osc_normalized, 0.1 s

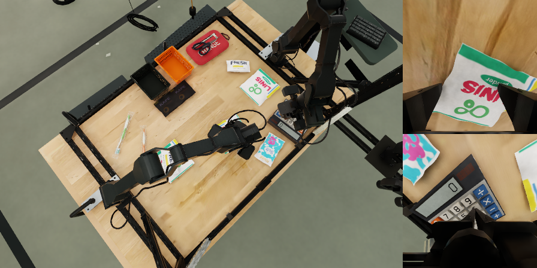R -228 -291 41, 1 -1 -100, 87 -49 1, 0. L -144 -20 21, 8 -26 -96, 96 27 0, 77. Camera -198 199 888, 18 -17 -97, -67 -74 0

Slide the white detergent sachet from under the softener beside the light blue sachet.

[0.000, 0.000, 0.000, 0.000, 0.000, 0.000, 1.00, 0.034, -0.103, 0.001, -0.012, -0.003, -0.136, -0.95]
